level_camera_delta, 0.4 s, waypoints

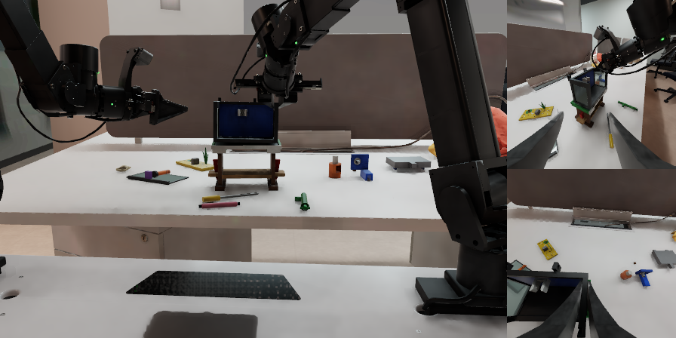R 47 88 961, -1 56 83, 100 2 0, 8. L -154 85 876, 85 12 51, 51 1 -86, 67. Camera 264, 0 23 97, 100 0 0

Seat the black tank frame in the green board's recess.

R500497503501500501492 L500501500500500500501
